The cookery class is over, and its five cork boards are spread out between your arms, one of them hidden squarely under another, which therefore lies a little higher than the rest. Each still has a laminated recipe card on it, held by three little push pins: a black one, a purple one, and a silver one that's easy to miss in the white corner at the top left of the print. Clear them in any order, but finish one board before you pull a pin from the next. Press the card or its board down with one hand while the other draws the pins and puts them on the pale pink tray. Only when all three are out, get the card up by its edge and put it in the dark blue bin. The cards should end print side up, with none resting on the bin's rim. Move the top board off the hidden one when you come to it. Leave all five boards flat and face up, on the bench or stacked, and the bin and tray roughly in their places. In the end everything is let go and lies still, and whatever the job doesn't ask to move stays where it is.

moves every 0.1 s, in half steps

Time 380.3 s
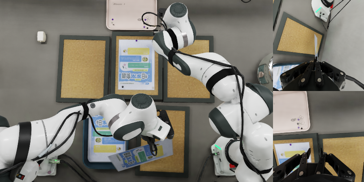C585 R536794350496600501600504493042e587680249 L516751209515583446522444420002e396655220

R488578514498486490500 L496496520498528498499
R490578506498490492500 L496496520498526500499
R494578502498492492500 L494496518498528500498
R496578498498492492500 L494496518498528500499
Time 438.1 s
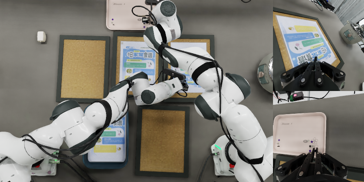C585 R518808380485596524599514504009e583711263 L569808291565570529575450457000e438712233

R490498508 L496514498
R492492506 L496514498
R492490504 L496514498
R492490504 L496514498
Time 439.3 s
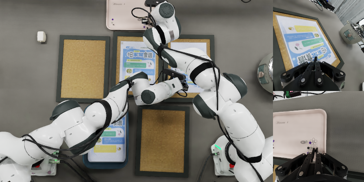C585 R518813380486596524599514504009e582716264 L569808291565570529575450457000e438712233

R492482500 L496514498
R496484500 L496514498
R498490498 L496514498
R502494498 L496514498
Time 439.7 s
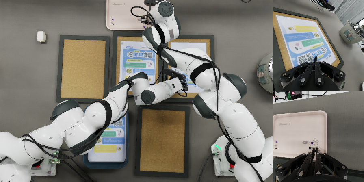C585 R517811381485596523599515502009e582717264 L569808291565570529575450457000e438712233

L496514498
R504500498 L496514498
R504500498 L496514498
R504500500 L496514498
L496514498
L496514498
L496514498
L496514498
L496514498
L496514498
R504500500500500500517 L496514498
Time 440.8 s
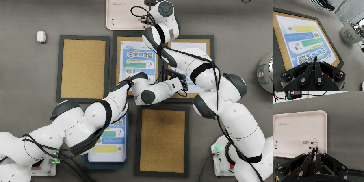C585 R517811381485596523599514502009e582717264 L569808291565570529575450457000e438712233

R502500500500500500517 L496514498
R502500498500500500517 L496514498
R502500498500500500507 L496514498
L496514498
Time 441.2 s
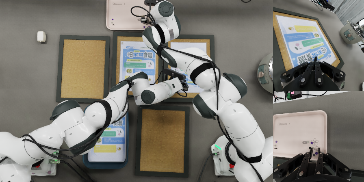C585 R517811381485596523599514502026e582717264 L569808291565570529575450457000e438712233

L496514498
L496514498
L496514498
L496514498
R500496500 L496514498
R500496500 L496514498
L496514498
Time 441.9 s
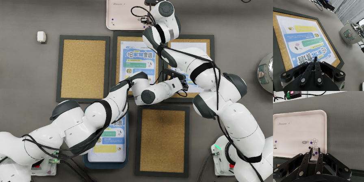C585 R517811380486596523599514502026e583716264 L569808291565570529575450457000e438712233

L496514498
R498486500 L496514498
R498474500 L496514498
R500450496 L496514498
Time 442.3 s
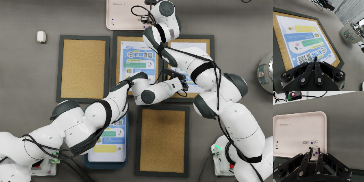C585 R518810381485596523599515502026e583715264 L569808291565570529575450457000e438712233

R504430490 L496514498
R524436464498500496500 L496514498
R544448440494498494500 L496514498
R556464424492498494500 L496514498
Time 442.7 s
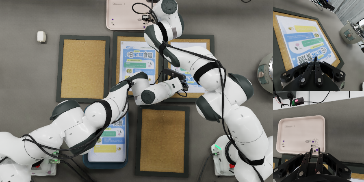C585 R520800378485596523599515501026e583704261 L569808291565570529575450457000e438712233

R564480414492498494500 L496514498
R570490410494496494500 L496514498
R573496406494496494500 L496514498
R558498424496496496500 L496514498
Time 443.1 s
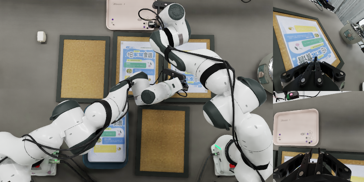C585 R527799368487597520599513500026e585691256 L569808291565570529575450457000e438712233

R556496426496496496500 L496514498
R556494428496496496500 L496514498
R562494424496496496500 L496514498
R550494440 L496514498
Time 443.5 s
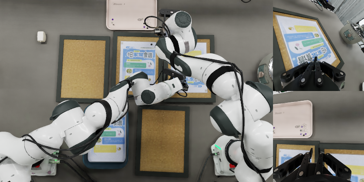C585 R537799356489598517599511500026e588680250 L569808291565570529575450457000e438712233

R552492438498496496500 L496514498
R552490436 L496514498
R558492432498496496500 L496514498
R548490444 L496514498
